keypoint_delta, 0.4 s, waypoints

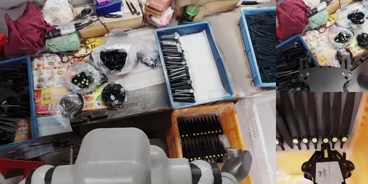R 487 1423 56, 0 100 0, 99 0 12, 8. L -473 887 317, 30 58 76, 93 -1 -37, 70. Camera 1141, 1 95 32, 100 -1 0

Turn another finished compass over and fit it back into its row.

R499501501487500495514500499
